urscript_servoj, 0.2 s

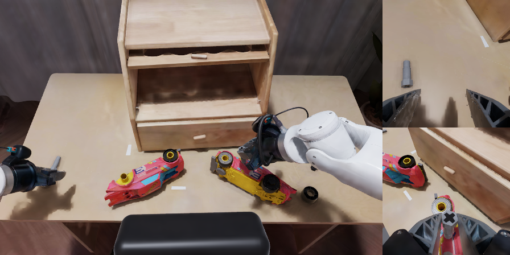R joints -4 -11 -13 -123 78 37 5, 402 -155 177, 40 50 -77, 75 -66 -3, 19. L joints 46 1 -11 -98 -84 19 -18, 394 379 84, 51 -37 -77, -32 -92 23, 55. Camera -4 2 853, 58 -2 -81, -2 -100 1
servoj([-0.0668, -0.1957, -0.2197, -2.1410, 1.3627, 0.6453, 0.0811]) # right
rq_move(200) # right
servoj([0.8029, 0.0235, -0.1925, -1.7063, -1.4657, 0.3330, -0.3214]) # left
rq_move(91) # left

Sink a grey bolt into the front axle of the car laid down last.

servoj([-0.1790, -0.2196, -0.1181, -2.1480, 1.3208, 0.6776, 0.0518]) # right
rq_move(255) # right
servoj([0.7973, -0.0140, -0.2018, -1.6432, -1.3144, 0.3862, -0.2728]) # left
rq_move(89) # left
